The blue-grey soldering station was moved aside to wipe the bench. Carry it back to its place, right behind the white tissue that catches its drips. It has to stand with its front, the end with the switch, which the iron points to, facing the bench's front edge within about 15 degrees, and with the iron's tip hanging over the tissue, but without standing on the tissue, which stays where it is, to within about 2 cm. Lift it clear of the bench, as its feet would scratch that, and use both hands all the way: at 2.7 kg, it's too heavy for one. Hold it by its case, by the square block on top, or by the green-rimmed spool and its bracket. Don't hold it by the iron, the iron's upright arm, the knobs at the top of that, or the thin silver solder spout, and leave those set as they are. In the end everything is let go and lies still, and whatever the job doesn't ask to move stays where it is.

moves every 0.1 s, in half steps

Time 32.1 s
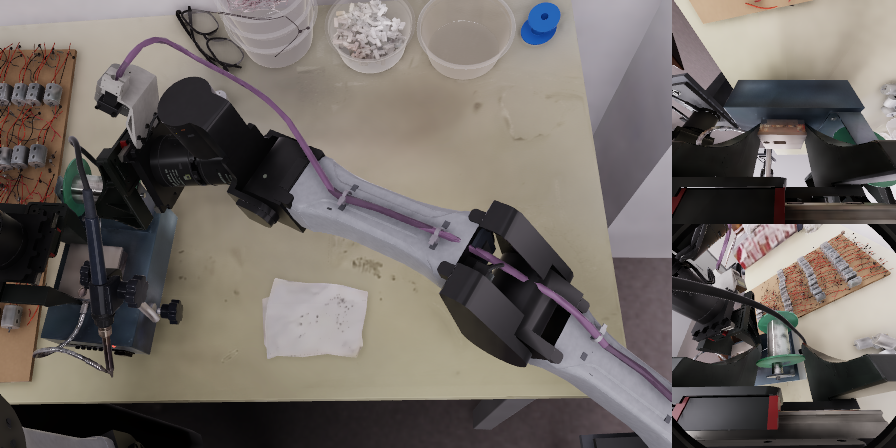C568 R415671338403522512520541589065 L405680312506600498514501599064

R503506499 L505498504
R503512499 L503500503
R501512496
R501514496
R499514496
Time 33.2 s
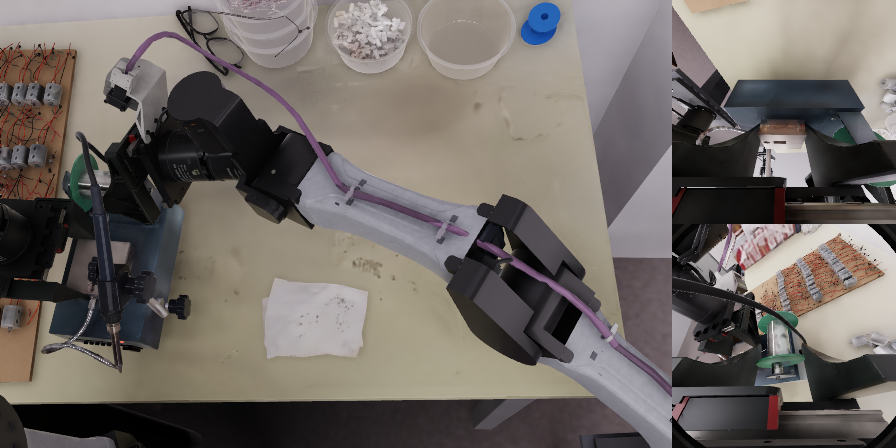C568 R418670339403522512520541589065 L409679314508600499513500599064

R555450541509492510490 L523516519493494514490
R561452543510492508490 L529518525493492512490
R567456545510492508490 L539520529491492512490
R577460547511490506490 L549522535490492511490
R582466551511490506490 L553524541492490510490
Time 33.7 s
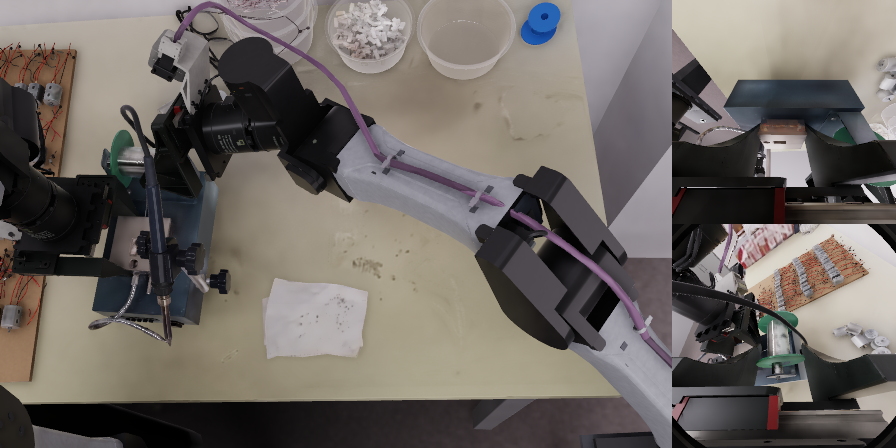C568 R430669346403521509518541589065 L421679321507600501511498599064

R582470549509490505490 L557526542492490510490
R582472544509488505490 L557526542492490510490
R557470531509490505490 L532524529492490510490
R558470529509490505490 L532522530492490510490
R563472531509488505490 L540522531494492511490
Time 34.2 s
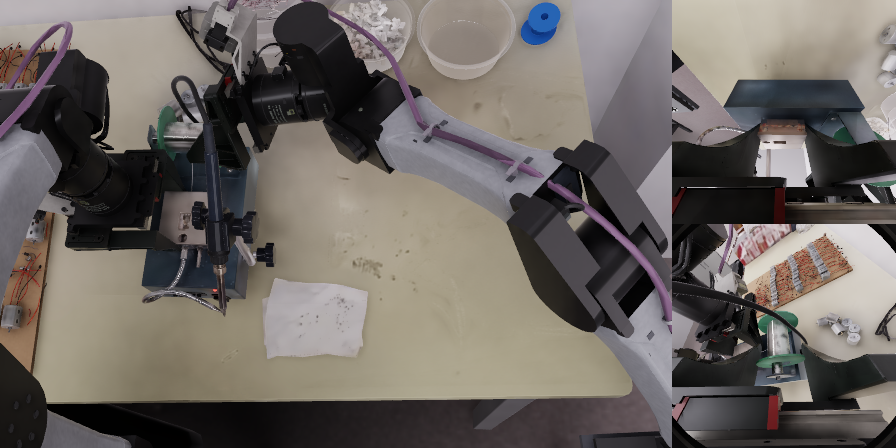C568 R442669353403522507516541590065 L434679328507600501508498600064

R577476534507486505490 L552520540495490509490
R585480537506486506490 L561524548497490508490
R585484535505486504490 L563526548497488508490
R568486524505486504490 L545526540497488508490
R558494521505484504490 L538532537500488506490
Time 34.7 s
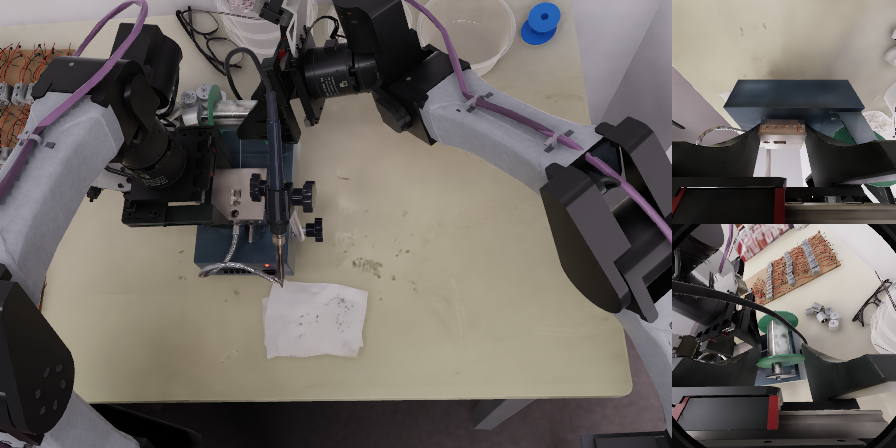C568 R455670360402522504513542590065 L448680334507600501506499600064

R555500518504486506490 L536536534500490506490
R547512511504486506490 L527546527497492508490
R542522507502486505490 L517554519495492507490
R527528501503488503490 L502562507493494508490
R516534497501488503490 L493568495491494507490
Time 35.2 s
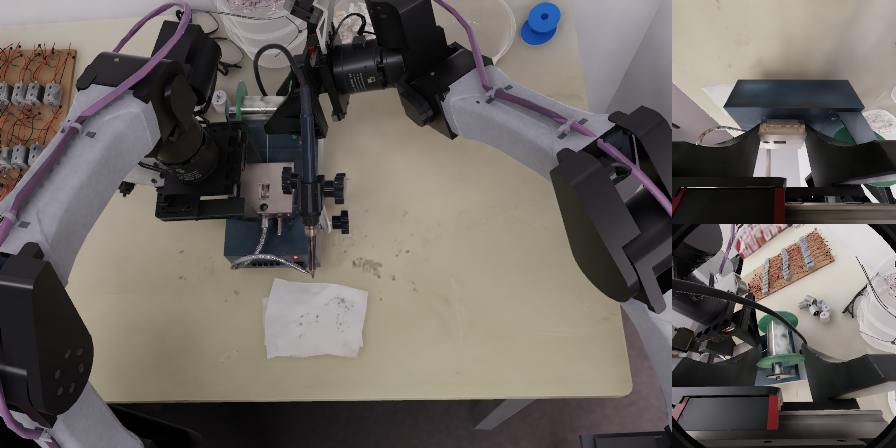C568 R462674364402521504512540591065 L455684338508600502504498600064

R509542493499486502490 L487572489490494509490
R509552488496486501490 L485576484490494509490
R505556487494486500490 L481576481488494510490
R504558484493484502490 L478576479487494512490
R500564487490486498490 L474574478484494515490
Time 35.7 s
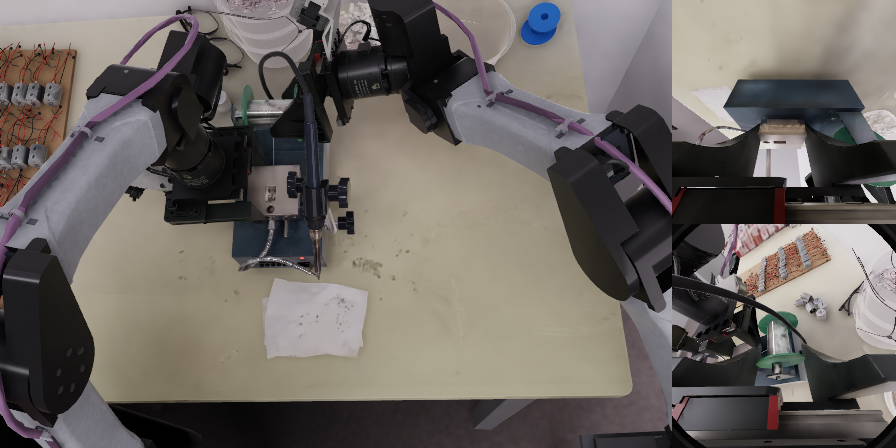C568 R463677365402521505513538591065 L456688339510599504504496600064

R498570489487488495490 L471572475481494517490
R498572489485490495490 L472572473481494519490
R499564491485490495490 L471566475483494517490
R500564494485492495490 L468564476483494517490
R498564495486494493490 L468562476484496520490
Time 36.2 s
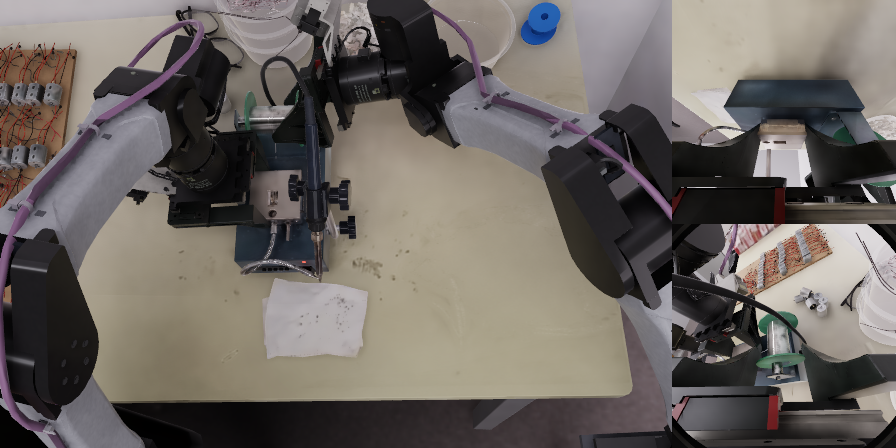C568 R463680364403522505513540591065 L457691338510600501504499600064

R497568497486494493490 L466564475484496520490
R497572497484496492490 L465564474484496522490
R496576499484496490490 L463566474481496523490
R494578498484498490490 L463566474481496523490
R494576498484498490490 L465566474484496522490
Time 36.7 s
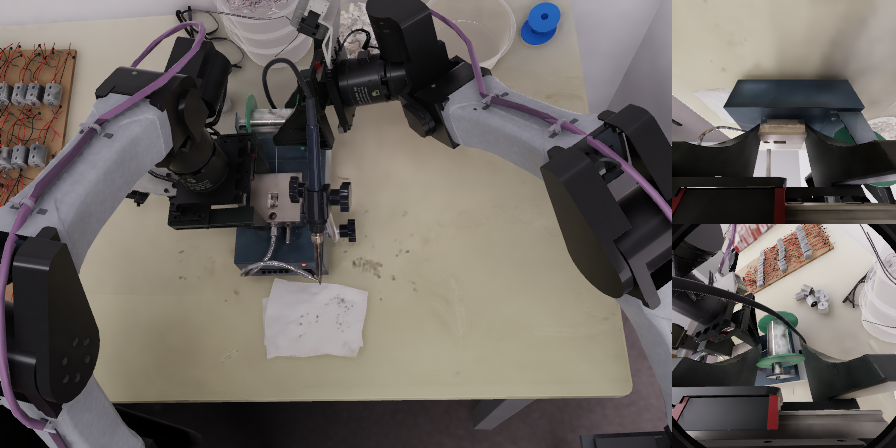C568 R463681364403523504514541590065 L457691337510600499505500600064

R495572502486498493490 L463564478486496522490
R495572502486498493490 L463564478486496522490
R495572502486498493490 L463564478486496522490
R495572502486498493490 L463564478486496522490
R497570501488498491490 L464564476486496522490
R500566500488500491490 L466560477486498522490
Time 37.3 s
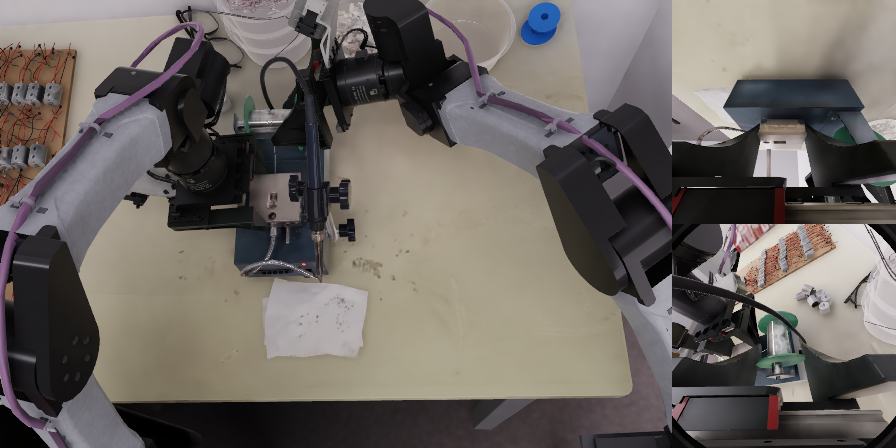C568 R462682364403523502512542590065 L456691337510599499503501600064

R502566501488500491490 L466560475486498522490
R502566501490502492490 L466560475486500522490
R503564499490502492490 L466560477486500522490
R504564499491502490490 L466560477486500522490
R503564497493502491490 L466560477486500522490
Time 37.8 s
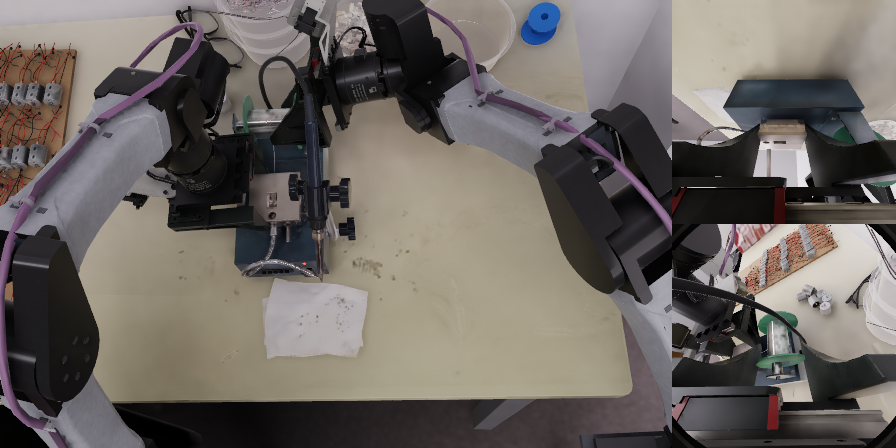C568 R462682364403522501511544589065 L456691337510599499502501600064

R503564499493502491490 L466560477486500522490
R505564498493502491490 L466560477486502522490
R510554497492500493490 L471534487494502517490
R517544495491496495490 L475508498500502513490
R515546495491496495523 L475508498500502513518
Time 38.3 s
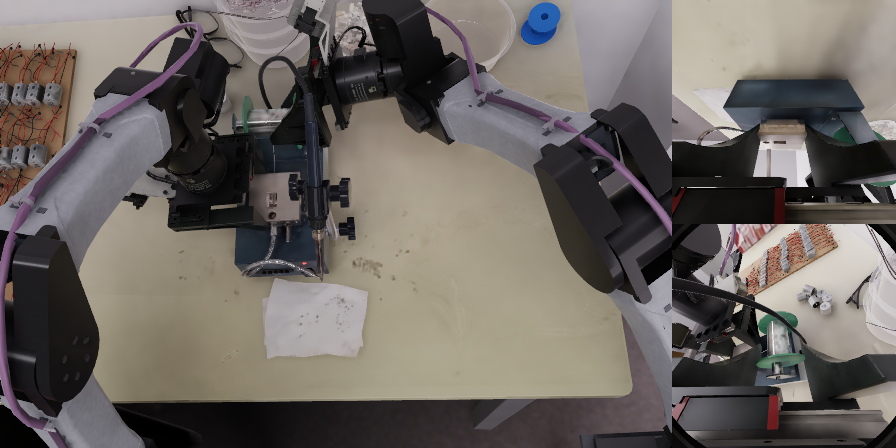C568 R462682364402522501511544589067 L456691337510599499502501600065

R515546495491498495523 L477510498500502513518
R512546491491496495518 L477510500500502513515
R514554490488498491500 L477510500500502513500
R514556490488498491500 L477510500502502513500
R514556490488498491500 L477510500502502513500
R517544493488498491500 L477498500500502513500
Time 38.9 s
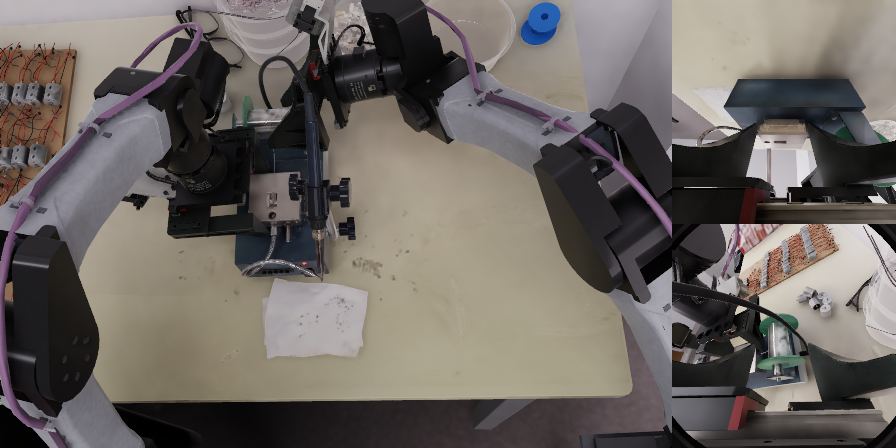C568 R462681364402521500510543590086 L456691337511599498502502600081

R519526500489498494500 L478486501500502511500
R527482514496500499500 L479456505502502507500
R535442527504502501500 L481426512506502502500
R545432529508502503500 L479420516508502501500
R549428524512502507500 L482430515511502500500
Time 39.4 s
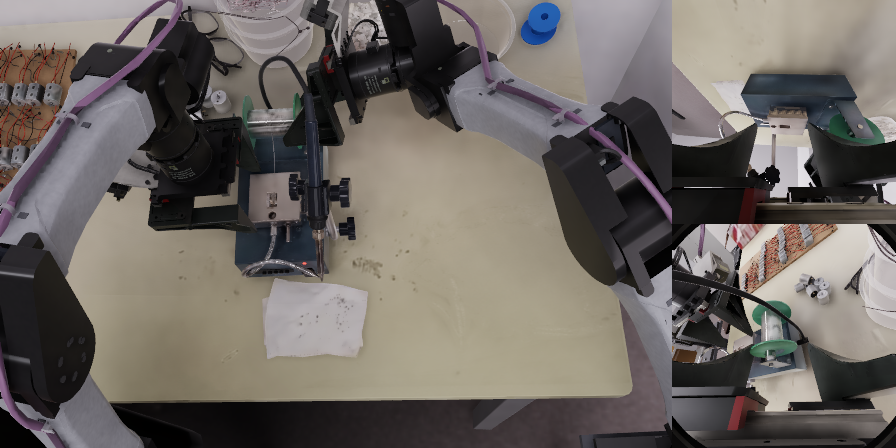C568 R467684366403526498512551585087 L454682336509599495502505600081

R548426515516500508500 L486444514511502500500
R547430513516502508500 L488456510506502500500
R545444506513502505500 L490464509
R535458498509500503500 L490470509506502500500
R528464493508498503500 L491476507
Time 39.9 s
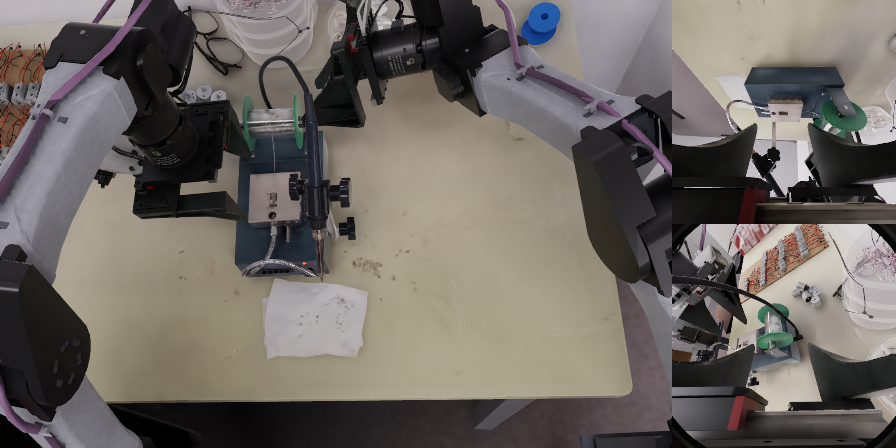C568 R473677369403523500512548587087 L453675337510599496502504600081

R527466491508498503500 L489476507
R529464491508500503500 L489474507
R530462494509500503500 L490474509
R527462495509500503500 L491478507
R521462495509500503500 L491484507
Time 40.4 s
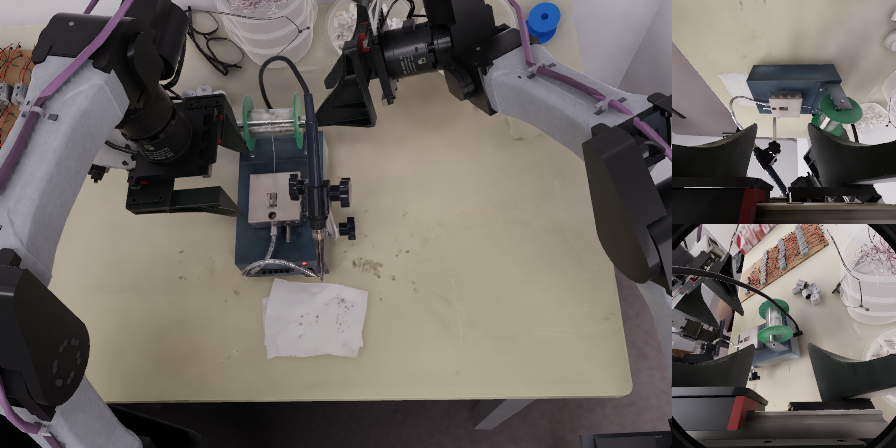C568 R476677369403523500512548587087 L452672337511599496503503600081

R515464493510500502500 L491490507
R513466494510500502500 L491490507
R511466493508500503500 L492490505
R511468493508500503500 L492492505
R511468493508500503500 L492494504
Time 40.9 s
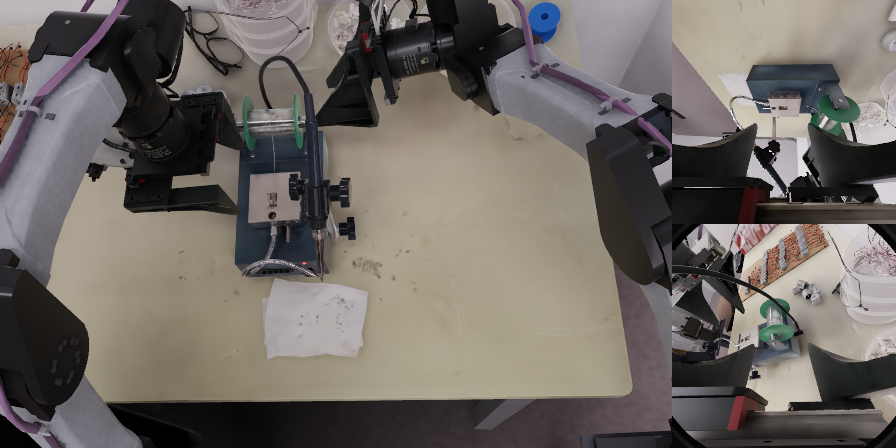C568 R477676368403523500511547588087 L452671337511599497503503600081

R510470495508500503500 L494494504
R507480498 L497494503
R504494499 L497496501
R502506501
R500508500
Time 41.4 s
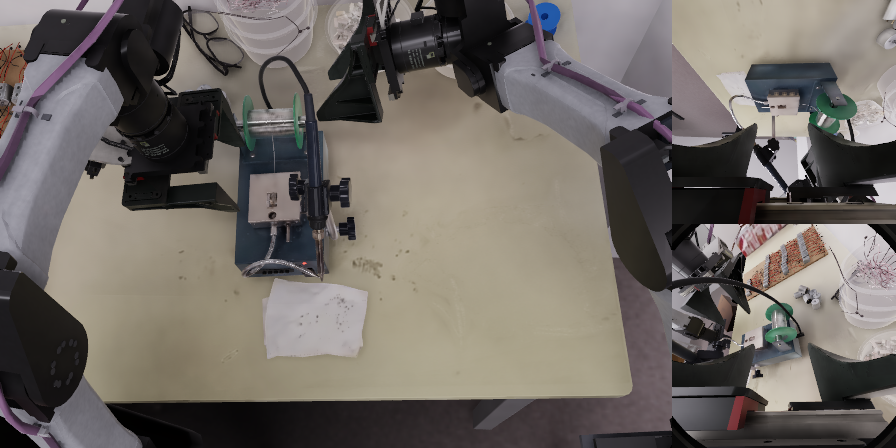C568 R478672368402521501511544589087 L452670338511599498503501600081

R500506500
R500506500
R500506500
R499504502
R500504500
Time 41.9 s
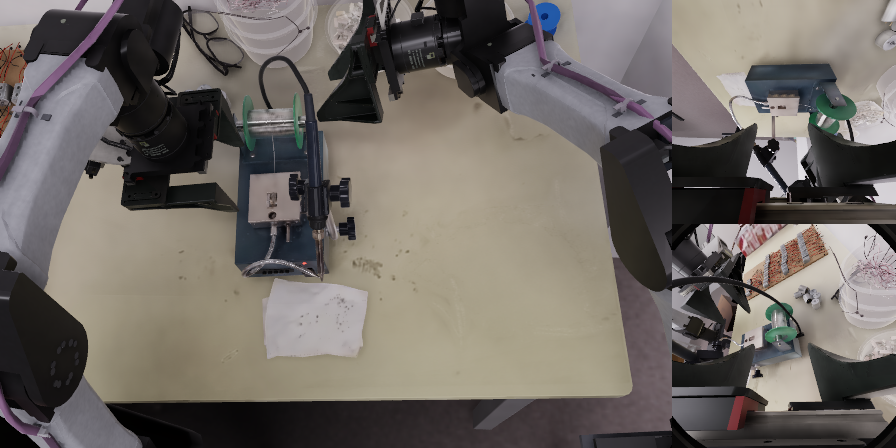C568 R478672368402521501511544589087 L452670338510599498503501600081

R500504500
R500504500
R500504500
R500504500
R500504500
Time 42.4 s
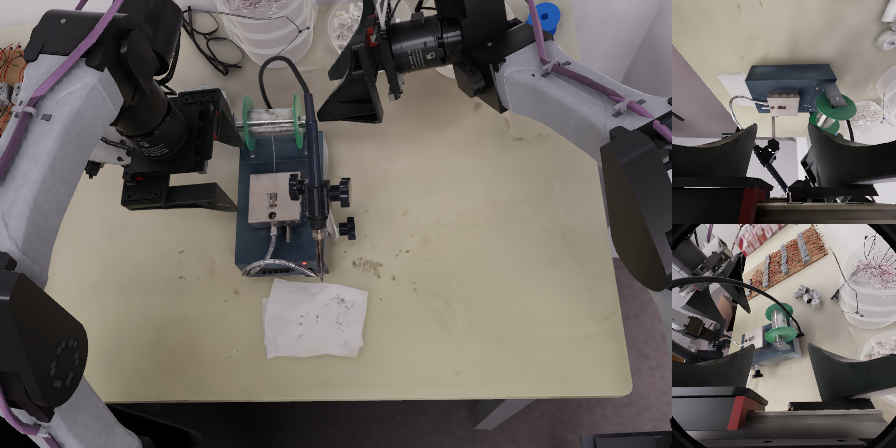C568 R478672368402521501511544589087 L452670338510599498503501600081

R500504500
R500504500
R500504500
hold
hold
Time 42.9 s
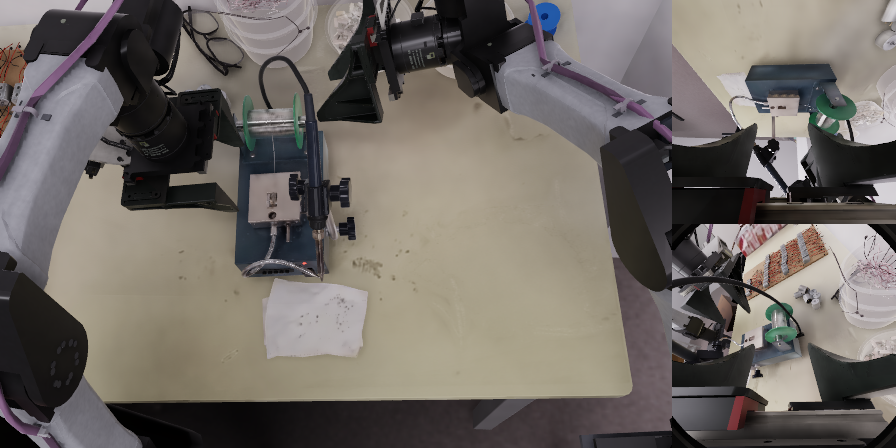C568 R478672368402521501511544589087 L452670338510599498503501600081

done
